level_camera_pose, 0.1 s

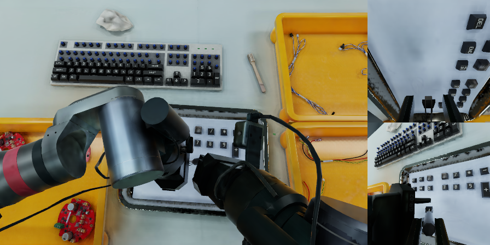R 44 466 59, -40 77 50, 86 50 -7, 14. L -7 541 67, 27 96 -3, 9 0 100, 35. Camera 604, -1 96 29, 100 1 0
R511616265460577550586550493014 L498635267527596497509500600035

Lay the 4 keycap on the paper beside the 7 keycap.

R511616265460577550587550493000 L498635267527596497509500600030
